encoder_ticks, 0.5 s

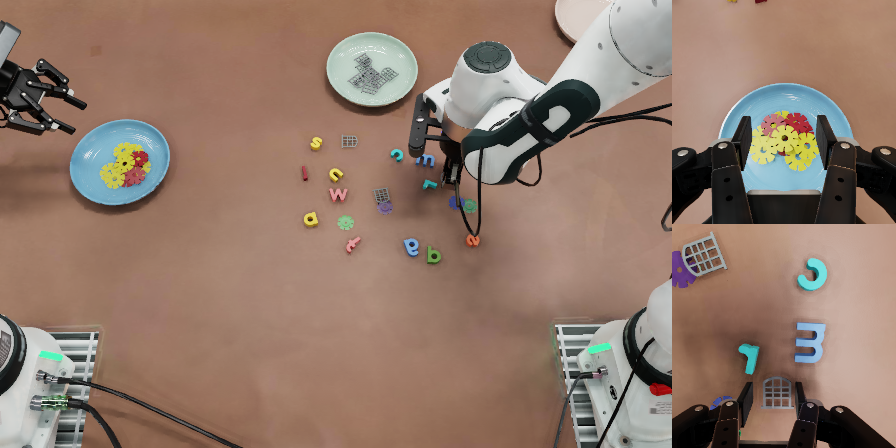R joints 14 22 18 -140 -20 160 -28, 380 -248 16, -1 0 -100, 98 -21 -1, 44. L joints 66 20 -52 -135 -35 117 139, 429 456 163, -17 -77 -62, -98 22 0, 53. Camera -214 -5 1083, 42 -1 -91, -2 -100 0
2212,2303,2256,453,1819,3866,1731,44,2799,2277,1458,517,1652,3374,3626,53

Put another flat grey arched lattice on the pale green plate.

2216,2311,2248,454,1779,3879,1757,44,2799,2277,1458,517,1652,3374,3626,53
